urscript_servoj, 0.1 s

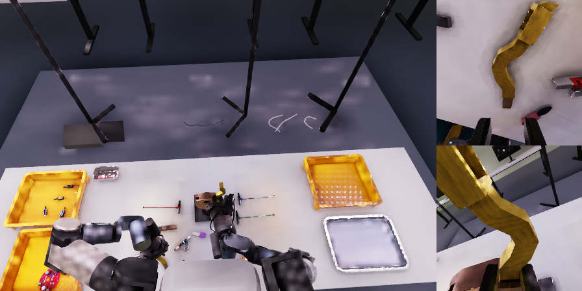R joints -31 -27 59 -111 56 63 21, 389 -35 196, 96 15 -23, 3 -89 -45, 19. L joints -67 82 -92 -124 67 48 -10, 170 241 76, -17 -14 -98, 55 -83 2, 29. Camera -98 -22 1317, 57 -2 -82, -5 -100 -1
servoj([-0.5456, -0.4800, 1.0291, -1.9292, 0.9832, 1.1073, 0.3585]) # right
rq_move(148) # right
servoj([-1.1718, 1.4235, -1.6097, -2.1607, 1.1745, 0.8382, -0.1710]) # left
rq_move(92) # left

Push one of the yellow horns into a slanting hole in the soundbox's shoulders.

servoj([-0.5452, -0.4796, 1.0312, -1.9245, 0.9835, 1.1035, 0.3597]) # right
rq_move(255) # right
rq_move(86) # left
